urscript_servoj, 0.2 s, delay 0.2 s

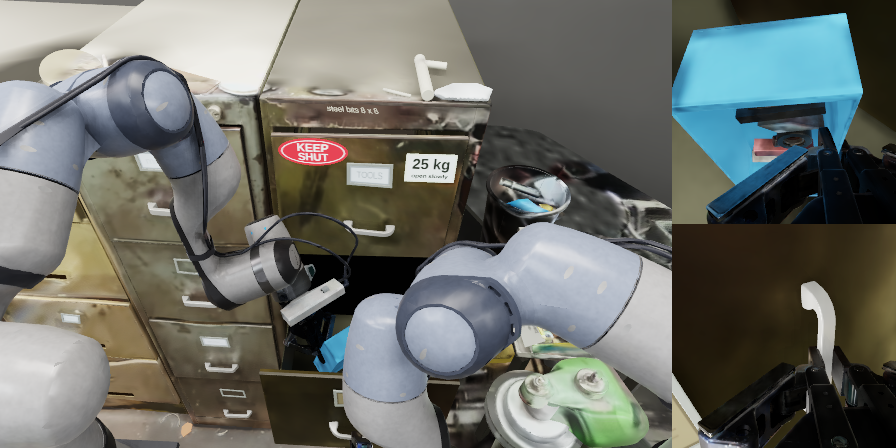R joints 60 81 26 -110 -117 88 97, 189 10 871, 90 6 -43, -43 15 -89, 13. L joints -3 56 -24 -123 -27 158 -31, 340 89 938, -40 -39 -83, -63 78 -6, 4. Camera -192 37 1828, 74 3 -67, 4 -100 0
servoj([1.0444, 1.4130, 0.4512, -1.9281, -2.0440, 1.5302, 1.6951]) # right
rq_move(217) # right
servoj([-0.0445, 0.9761, -0.4185, -2.1398, -0.4686, 2.7597, -0.5405]) # left
rq_move(242) # left

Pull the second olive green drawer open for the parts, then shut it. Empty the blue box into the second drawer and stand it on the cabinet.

servoj([1.0396, 1.4068, 0.4460, -1.9327, -2.0404, 1.5215, 1.7035]) # right
rq_move(255) # right
servoj([0.3014, 1.1440, -0.5249, -2.0798, -0.5823, 2.4649, -0.3812]) # left
rq_move(255) # left
